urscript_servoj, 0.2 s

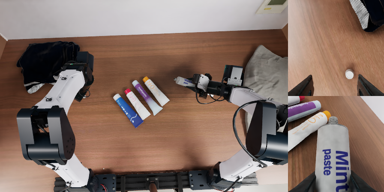R joints -12 107 55 -6 -59 -76, 401 -183 89, 43 79 -44, 89 -31 32, 30. L joints -2 112 80 -53 -31 -65, 379 325 86, 9 51 -85, 91 -39 -14, 50. Camera 72 27 796, 36 -1 -93, -4 -100 -1
servoj([-0.2052, 1.8734, 0.9553, -0.0975, -1.0277, -1.3228]) # right
rq_move(170) # right
servoj([-0.0357, 1.9491, 1.3948, -0.9267, -0.5455, -1.1336]) # left
rq_move(116) # left

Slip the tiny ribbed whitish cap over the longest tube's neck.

servoj([-0.1238, 1.8792, 0.9859, 0.0737, -1.2926, -1.5011]) # right
rq_move(215) # right
servoj([0.1141, 2.1285, 1.6477, -1.0597, -0.0748, -1.1035]) # left
